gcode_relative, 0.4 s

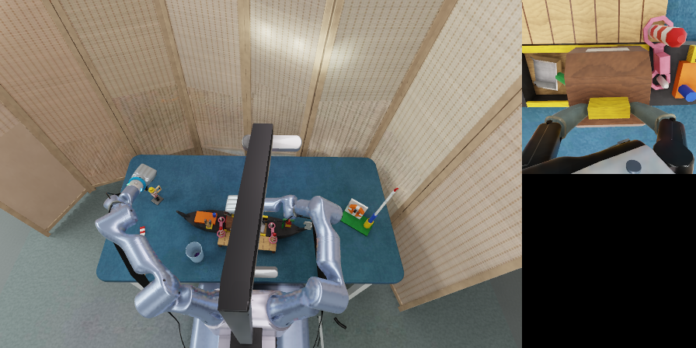R 404 71 127, 5 0 -100, 11 99 0, 39, tips 3 69 132, 5 130 140, -7 87 84, -25 86 81, -44 91 80. L 539 489 158, 4 20 -98, 98 -22 0, 36, tips -1 65 137, 1 123 144, 11 83 87, 29 83 82, 48 89 80. Camera -164 -31 1333, 55 0 -83, 2 -100 2

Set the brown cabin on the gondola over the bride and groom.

T1 G91 G1 X6.2 Y4.6 Z-5.3 A0.1 B2.6 C0.0 S0.0
T2 G91 G1 X0.0 Y0.0 Z0.0 A0.0 B0.0 C0.0 S41.0
